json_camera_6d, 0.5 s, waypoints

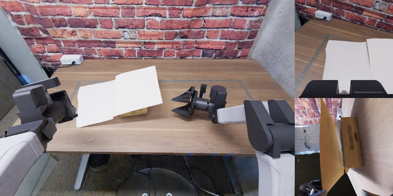R 126 35 690, -91 -19 37, 11 76 64, 67. L -281 47 566, -9 -32 94, 97 -26 1, 0. Camera 610, -1 -70 -72
{"right": {"position": [0.126, 0.035, 0.690], "rotation": [0.399, -0.627, 0.669, 0.108, 0.757, 0.645], "gripper": 0.067}, "left": {"position": [-0.281, 0.047, 0.566], "rotation": [-0.242, -0.911, -0.334, 0.966, -0.260, 0.009], "gripper": 0.000}}

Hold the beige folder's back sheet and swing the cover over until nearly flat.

{"done": true}
